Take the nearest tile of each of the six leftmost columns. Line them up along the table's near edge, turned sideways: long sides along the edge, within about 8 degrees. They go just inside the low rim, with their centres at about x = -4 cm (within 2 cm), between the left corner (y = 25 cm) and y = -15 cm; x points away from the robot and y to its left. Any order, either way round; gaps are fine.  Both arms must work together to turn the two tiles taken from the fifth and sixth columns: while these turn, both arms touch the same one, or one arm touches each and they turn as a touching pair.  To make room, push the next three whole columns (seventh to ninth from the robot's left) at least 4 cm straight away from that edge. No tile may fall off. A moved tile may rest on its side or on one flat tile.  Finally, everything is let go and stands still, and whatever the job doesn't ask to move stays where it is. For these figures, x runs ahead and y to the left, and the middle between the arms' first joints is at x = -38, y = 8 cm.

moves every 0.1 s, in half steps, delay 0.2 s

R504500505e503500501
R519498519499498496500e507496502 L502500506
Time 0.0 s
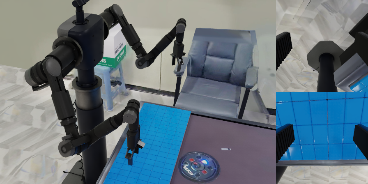C535 R496798532499600502465502406074e436765527 L565784730496600503536505407075e517761723

R531496540498496494500e512492504 L502500506
R541496562499494492500e520490508
R548494581499494492500e526486512
R548494598499492492500e533482514
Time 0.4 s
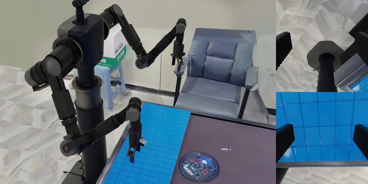C535 R498798536500600502465502406074e437764528 L565784730496600503536505407075e517761723

R547494615501490491500e534478513
R539496628501490491500e537474514
R524498634502492493500e537472514
R511502636502492495500e539468514
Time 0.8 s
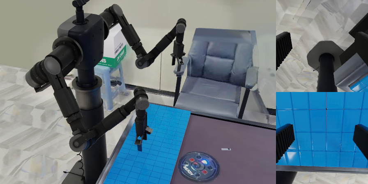C535 R508798559505600503469505405074e444760531 L565784730496600503536505407075e517761723

R497508633501492496500e539466514
R482512623501492497500e538464512
R466518614500494500500e538460512
R456524596497496503500e536458513
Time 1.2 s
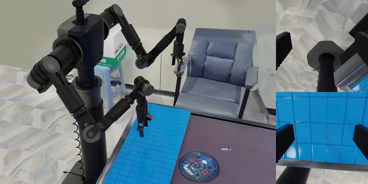C535 R509800588508600505472507404074e452754534 L565784730496600503536505407075e517761723

R449526578496496506500e536458511
R447528559495500504500e531460508
R448530544495500504500e526464508
R453528529493500505500e522468507
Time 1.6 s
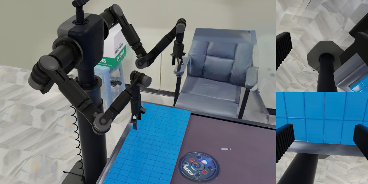C535 R499805607504600504472505404074e459746536 L565784730496600503536505407075e517761723

R460524519493502505500e519472506
R472516512e514478503
R485508505498500501500e506488500
R494502502e503494501
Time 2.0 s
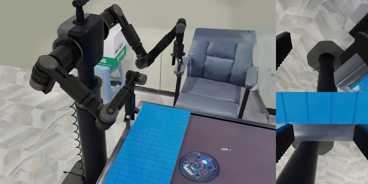C535 R490811612500600500470500405074e463740537 L565784730496600503536505407075e517761723

hold
hold
R501500504
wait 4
L503500497e500500500
L513502489499502496500e501502504
L527506473497504492500e501504508
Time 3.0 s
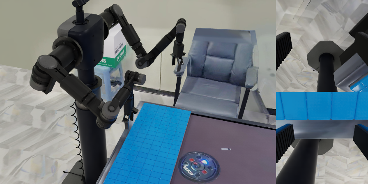C535 R488812613500600499470499405074e464739537 L565784730496600503536504407075e517761724

L536510459495506491500e501504510
L540514445493508492500e502504512
L540516428492510490500e503506516
L537520413488510491500e505508520
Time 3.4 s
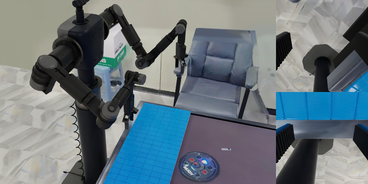C535 R488812613500600499470499405074e464739537 L571785723502600499533499406075e517761725

L525524398485510495500e506506521
L510530384482510498500e504508522
L488534372480510505500e504508522
L465540366479508512500e504508524
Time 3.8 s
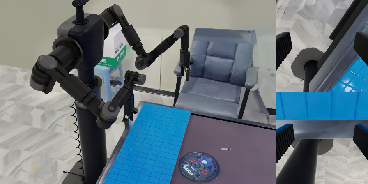C535 R488812613500600499470499405074e464739537 L578789701507599488526486405075e519762729

L441542366477506519500e504508524
L418546372479504524500e502510525
L397544379481502530500e502508525
L379542394484498538500e502508525
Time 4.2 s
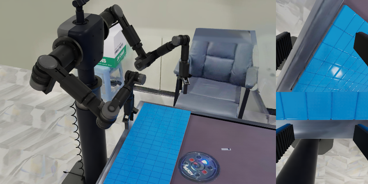C535 R488812613500600499470499405074e464739537 L569797671496595470524472407075e519764733

L370538410488496543500e502508523
L366532423493494545500e501506521
L370524438497490546500e501506521
L375520453501490544500e499508520
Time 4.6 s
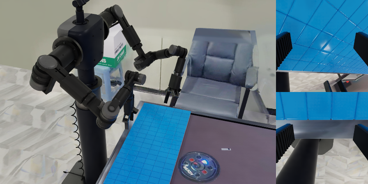C535 R488812613500600499470499405074e464739537 L543804647470585458536469412075e520765738

L385514464503490544500e498508518
L398510475506488540500e500506517
L415506482506490536500e499506515
L434504487506492528500e500504511
